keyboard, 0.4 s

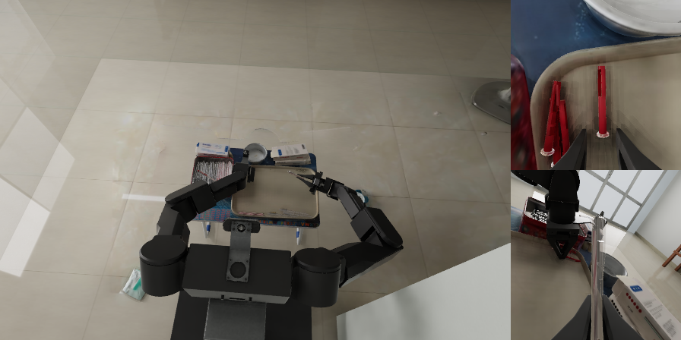R 207 1128 660, -90 5 44, 36 -47 80, 9. L -35 1236 721, 5 94 34, 99 0 -14, 23. Camera 1248, 1 85 52, 100 -1 0

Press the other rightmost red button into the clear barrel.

R> x4 L> a1 x6
